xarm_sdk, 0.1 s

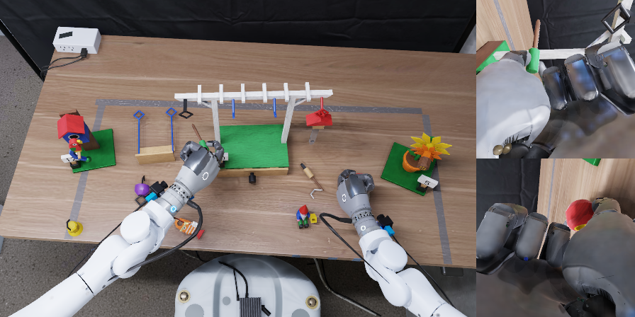R 506 -300 28, 68 -56 -47, -72 -63 -30, 41, tips -49 -141 236, -47 -191 237, -20 -146 137, 1 -146 132, 19 -154 122. L 523 140 161, 88 21 -43, 43 -75 50, 12, tips -30 159 229, -31 180 231, -8 146 136, 12 148 130, 31 153 121. Camera 26 25 1133, 43 2 -90, 5 -100 0
right.set_servo_cartesian([506.1, -300.4, 28.1, -147.7, -56.2, -76.7])
right.set_gripper_position(367)
right.move_thumb(-48.8, -141.1, 236.4)
right.move_index(-46.7, -191.3, 236.9)
right.move_middle(-20.3, -145.7, 137.1)
right.move_ring(0.6, -146.2, 131.6)
right.move_little(19.5, -153.7, 122.0)
left.set_servo_cartesian([522.7, 140.0, 160.9, 130.8, -48.6, 70.4])
left.set_gripper_position(110)
left.move_thumb(-30.4, 158.5, 228.7)
left.move_index(-30.9, 180.2, 230.7)
left.move_middle(-7.8, 146.1, 136.2)
left.move_ring(12.4, 147.9, 130.5)
left.move_little(31.0, 153.5, 120.7)

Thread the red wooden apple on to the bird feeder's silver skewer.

right.set_servo_cartesian([507.2, -298.8, 26.3, -147.4, -56.2, -76.7])
right.set_gripper_position(0)
right.move_thumb(-48.8, -141.0, 236.5)
left.set_servo_cartesian([522.6, 140.1, 160.7, 130.8, -48.6, 70.4])
left.set_gripper_position(0)
left.move_thumb(-30.6, 158.1, 228.9)
left.move_index(-30.9, 180.0, 230.6)
left.move_middle(-7.9, 146.2, 136.1)
left.move_ring(12.5, 147.8, 130.6)
